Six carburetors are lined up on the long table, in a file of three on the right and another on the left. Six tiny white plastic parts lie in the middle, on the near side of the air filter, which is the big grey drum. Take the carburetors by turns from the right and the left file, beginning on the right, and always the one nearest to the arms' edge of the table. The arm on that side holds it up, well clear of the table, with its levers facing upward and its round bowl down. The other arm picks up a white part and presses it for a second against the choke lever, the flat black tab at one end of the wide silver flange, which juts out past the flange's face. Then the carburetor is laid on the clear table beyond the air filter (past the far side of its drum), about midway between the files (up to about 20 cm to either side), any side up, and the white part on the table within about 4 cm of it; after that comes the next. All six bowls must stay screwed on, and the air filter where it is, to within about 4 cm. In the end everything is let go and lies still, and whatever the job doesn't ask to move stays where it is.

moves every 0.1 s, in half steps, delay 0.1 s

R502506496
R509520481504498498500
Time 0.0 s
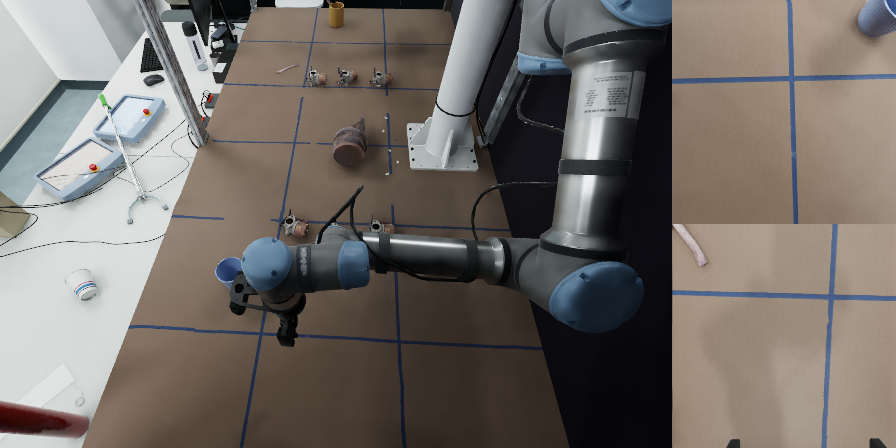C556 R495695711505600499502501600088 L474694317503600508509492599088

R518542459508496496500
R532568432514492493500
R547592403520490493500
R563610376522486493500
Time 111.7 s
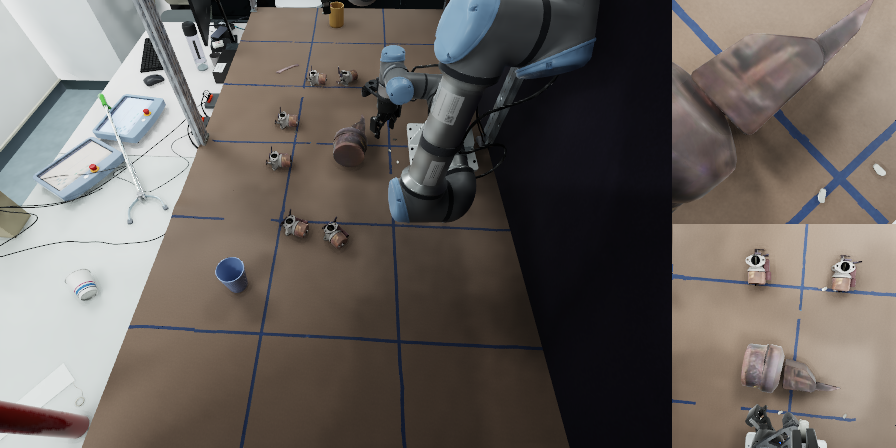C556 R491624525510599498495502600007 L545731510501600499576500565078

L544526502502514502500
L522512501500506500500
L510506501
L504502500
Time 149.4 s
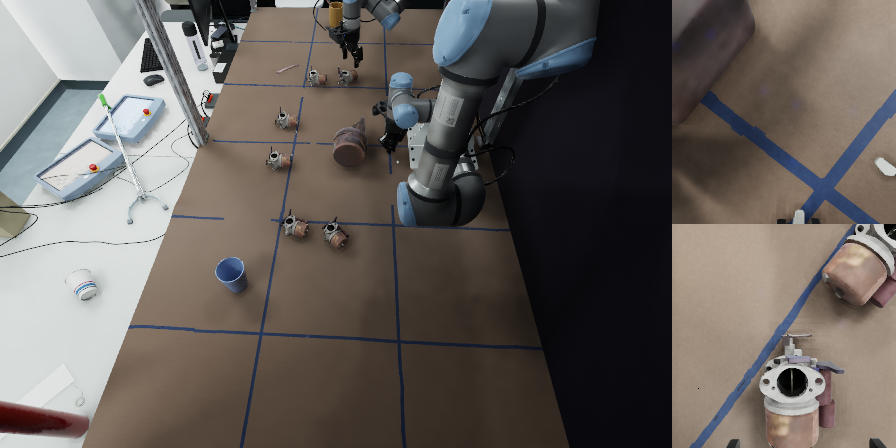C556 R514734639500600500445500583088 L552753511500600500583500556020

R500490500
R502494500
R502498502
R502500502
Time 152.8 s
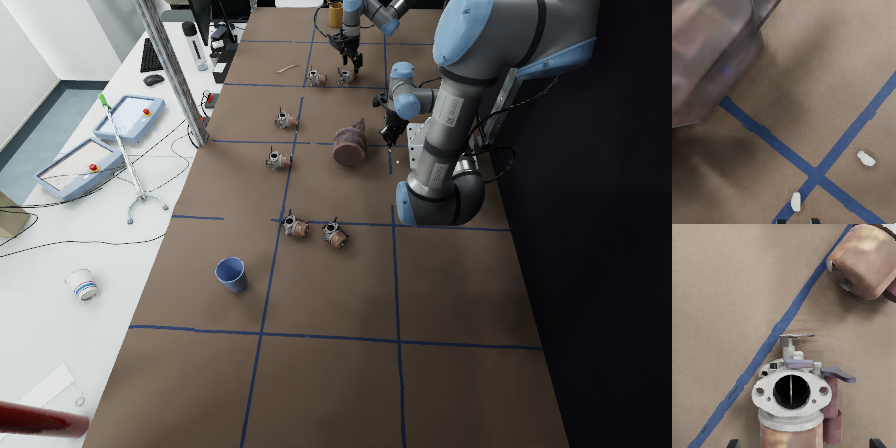C556 R515743639501600500445500583088 L552744512500600500582500557020

R500522500 L504524498
R502520500 L504522498
R502520498 L504520498
R502520498 L502520498
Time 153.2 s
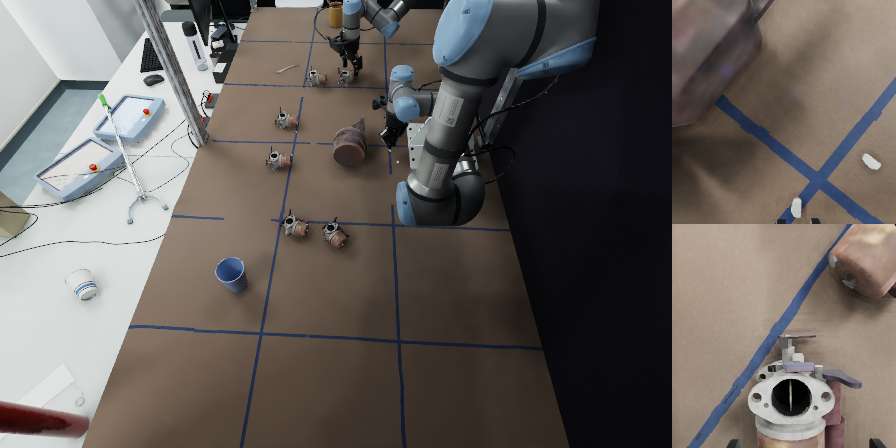C556 R515746639501600500445500583088 L552747512500600500582500557020

R500518498 L502518498
R500516500 L502518496
R500514500 L502516496
R500512500 L502516496
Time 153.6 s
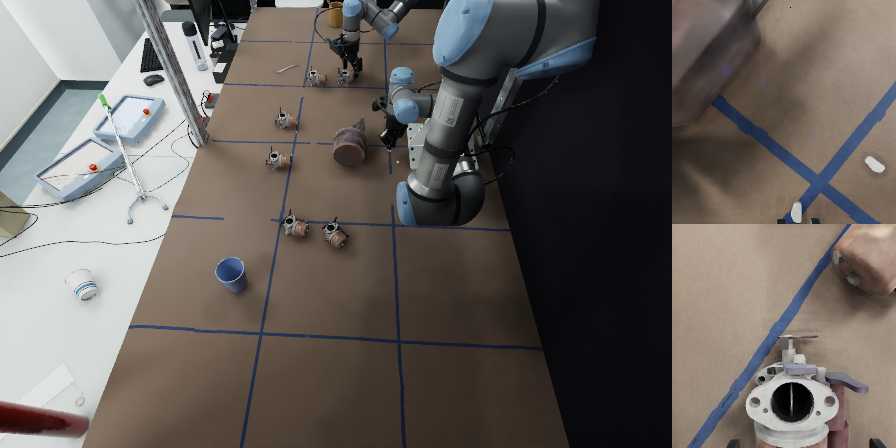C556 R515748639501600500445500583088 L552749512500600500582500557020

R500510498 L502514498
R500510498 L502512498
R500510498 L504512498
R500510498 L504512498
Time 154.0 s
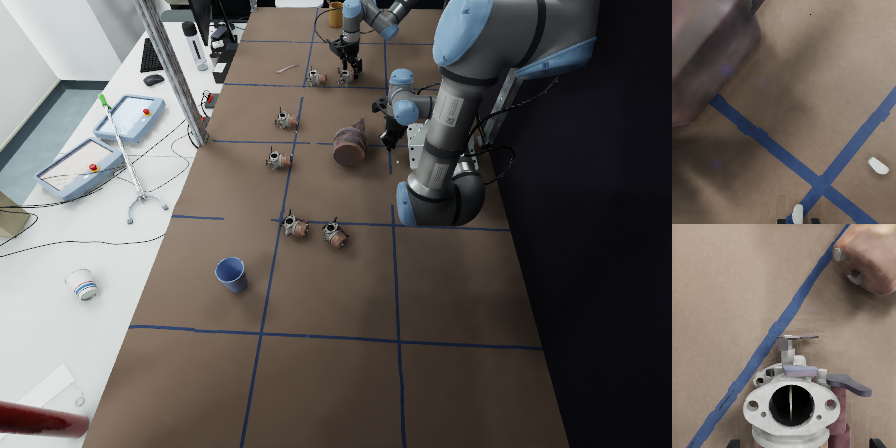C556 R515749639501600500445500583088 L552750512500600500582500557020

R502510500 L504512498
R502508500 L502512498
R502508500 L502512498
R500508500 L502512498
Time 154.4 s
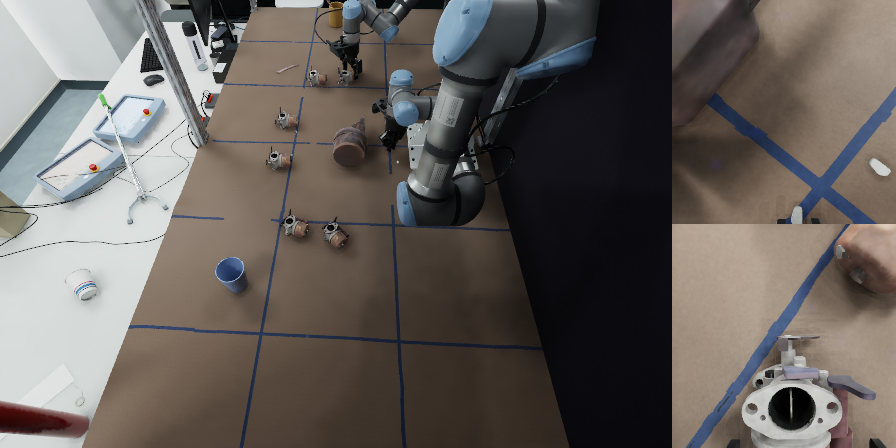C556 R515750639501600500445500583088 L552751512500600500582500557020

R500510498 L502510498
R500510498 L502510498
R500510498 L502510498
R500508500 L502510498
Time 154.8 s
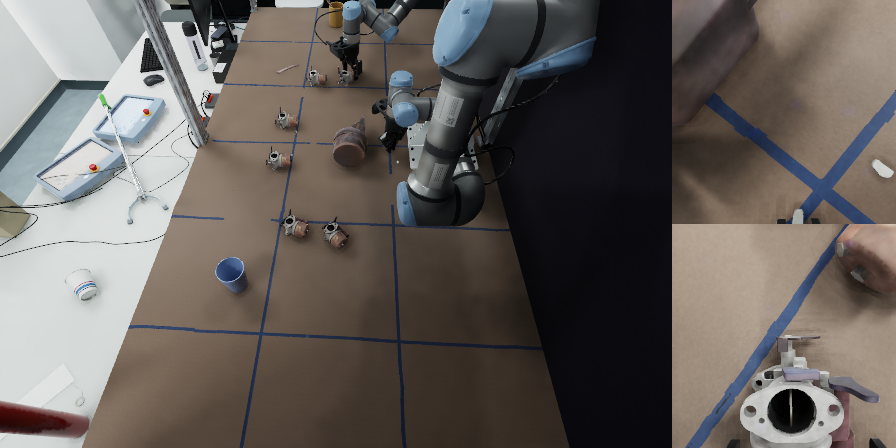C556 R515751639501600500445500583088 L552752512500600500582500557020

R500506500 L502508498
L502508498
L504506498
L504504498
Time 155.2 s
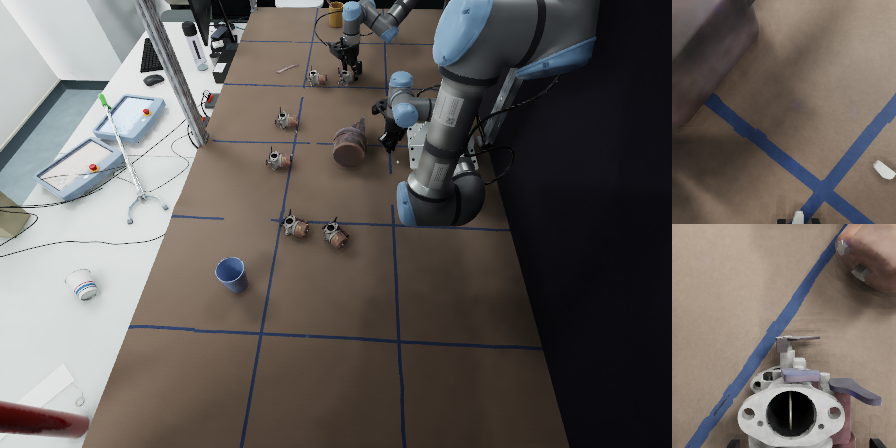C556 R515752639501600500445500583088 L552752512500600500582500557020

L502504498
L502502498
hold
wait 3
R500498500500500500460 L500500500500500500479
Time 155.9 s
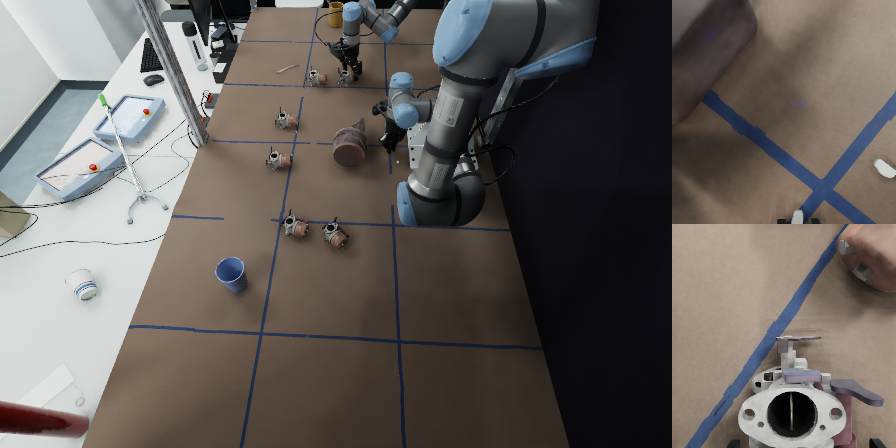C556 R515752639500600500445500583088 L552753511500600500582500557020

R500498500500500500460 L500500500500500500479
R500498500500500500460 L500500500500500500479
hold
R500498500500500500460 L500500500500500500493
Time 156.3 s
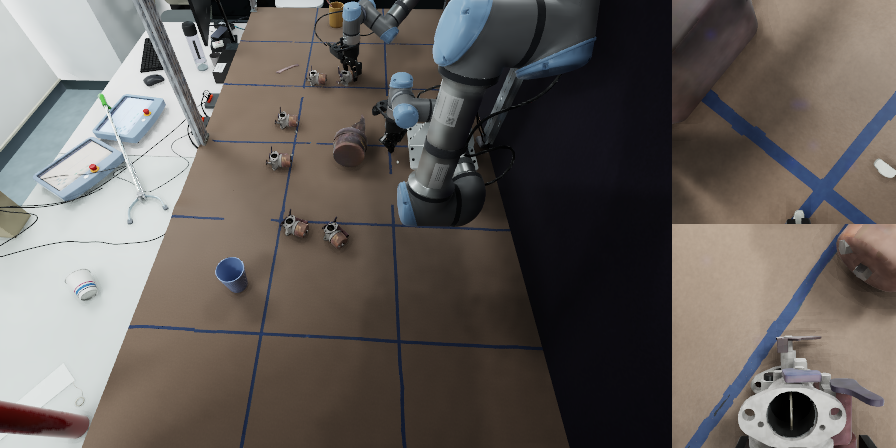C556 R515752639501600500445500583072 L552753511500600500582500557007

R500498500500500500460 L500500500500500500493
R500498500500500500460 L500500500500500500493
R500500500500500500460
R500486500 L500476500
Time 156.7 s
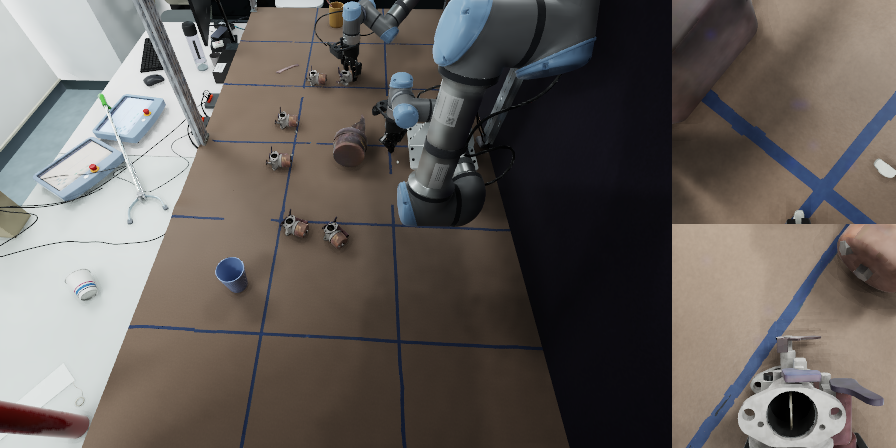C556 R515752639501600500445500583066 L552753511500600500582500557007

R500474500 L500452500
R500450500498498504490 L500406500500490500493
R500430500496496508490 L498368500500482500493
R495418490491488519490 L498346502500466500493
R493412482486482529490 L496336502502454500493
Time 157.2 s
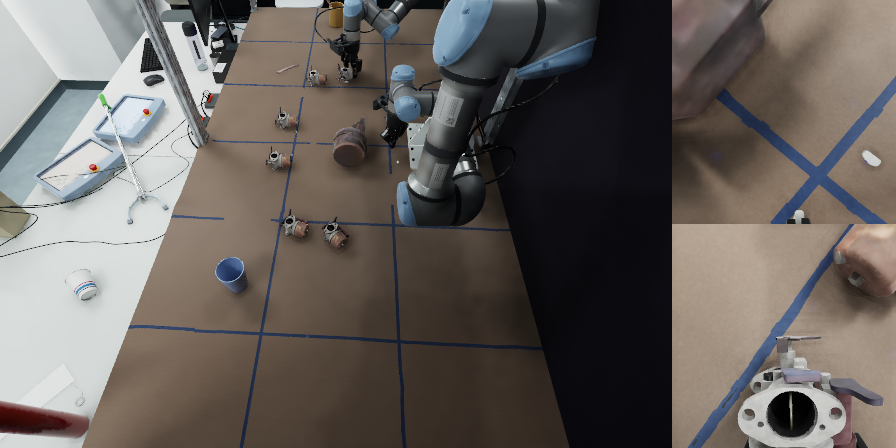C556 R515747639499600499444500583066 L553744511500600499580500560007

R483408453480476537490 L492334504502444500493
R474404425476472543490 L486336507502436500493
R466402392473472548490 L467342516500436500493
R459398368469472552490 L449346527500436498493
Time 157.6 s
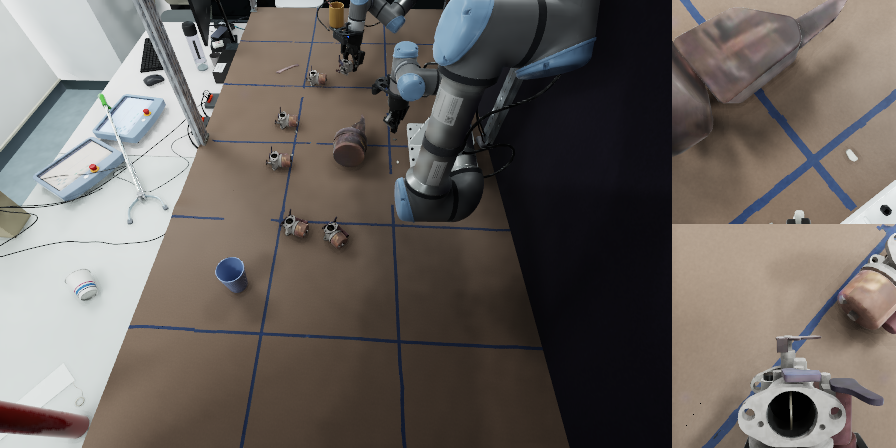C556 R513736634486599491437498578066 L552725512500600500565500576007

R454396350467474552490 L428356538500438496493
R465418382474480540490 L440392533500454496493
R463418376472482540490 L428398538500456496493
R461414370470482542490 L420402543500458494493
